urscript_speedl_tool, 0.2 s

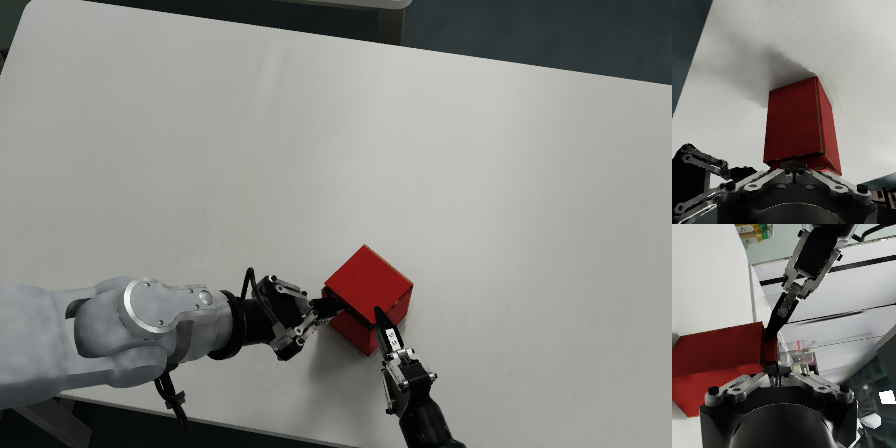R 49 1073 332, -33 11 94, 14 -98 16, 2. L 8 1076 340, 70 64 31, -40 -1 92, 0. Camera 1204, 0 92 38, 100 0 0

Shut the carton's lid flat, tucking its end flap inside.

speedl(in_tool([-0.006, 0.002, 0.003, -0.01, 0.00, -0.01]), a=5) # right
rq_move(255) # right
speedl(in_tool([-0.002, -0.002, 0.001, 0.00, 0.01, 0.02]), a=5) # left
rq_move(255) # left
